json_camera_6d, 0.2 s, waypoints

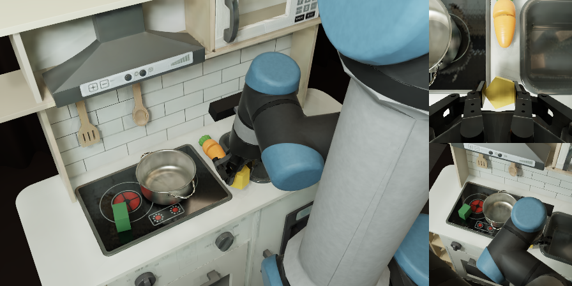R 48 60 847, -13 56 82, 86 -35 38, 36. Camera 671, 0 -74 -68
{"arm": {"position": [0.048, 0.060, 0.847], "rotation": [-0.493, -0.752, 0.437, 0.860, -0.345, 0.376], "gripper": 0.036}}

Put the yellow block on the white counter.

{"arm": {"position": [0.057, 0.058, 0.855], "rotation": [-0.492, -0.754, 0.435, 0.860, -0.346, 0.374], "gripper": 0.000}}
